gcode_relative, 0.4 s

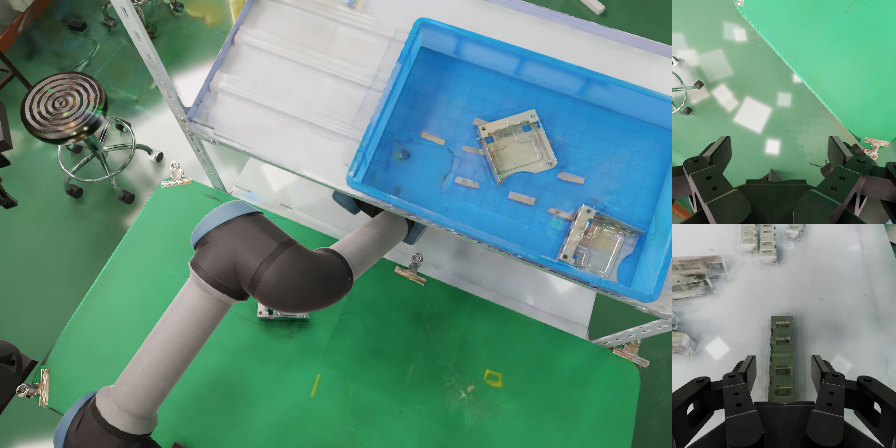R 830 -465 -42, 10 -68 -73, -99 -14 0, 49. L 329 251 324, -1 -1 -100, -65 -76 1, 85. Camera 197 -480 1135, 37 18 -91, 44 -90 0

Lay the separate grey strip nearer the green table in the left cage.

T1 G91 G1 X2.6 Y-12.2 Z-9.2 A6.0 B0.9 C0.5 S49.3
